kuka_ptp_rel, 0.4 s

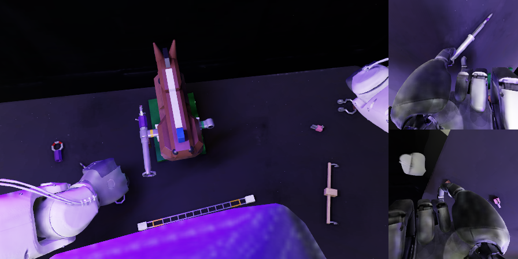R joints 101 -33 -71 51 -75 3 -11, 546 -511 41, -13 -55 -82, -97 24 0, 0, tips -41 -89 187, -40 -96 192, -27 -77 97, -7 -80 92, 12 -87 82. L joints 99 -50 -48 105 -139 2 -14, 406 198 23, 32 29 -90, 68 -73 0, 23, tips -46 75 188, -44 111 193, -27 81 96, -7 82 90, 12 88 79. Camera 173 13 798, 42 -6 -91, -13 -99 0

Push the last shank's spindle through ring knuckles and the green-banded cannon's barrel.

L: PTP_REL {A1 3.03, A2 3.63, A3 -5.57, A4 -0.77, A5 3.20, A6 -2.85, A7 -3.11}
L: GRIP(25.7)
